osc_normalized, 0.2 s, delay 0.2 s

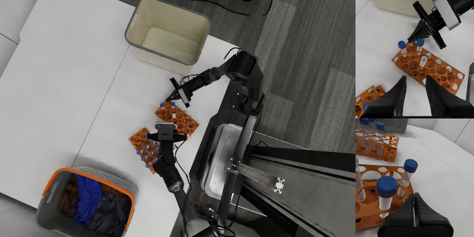R 384 -178 71, 62 67 -40, 78 -55 28, 0. L 325 -43 172, 23 -60 -77, -94 -34 -1, 31. Camera 270 8 1033, 3 -12 -99, -92 -39 1

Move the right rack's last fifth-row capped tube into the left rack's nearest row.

[-0.003, -0.002, -0.003, 0.000, 0.000, 0.000, 1.00, 0.053, -0.178, -0.013, -0.008, -0.006, -0.075, 0.40]
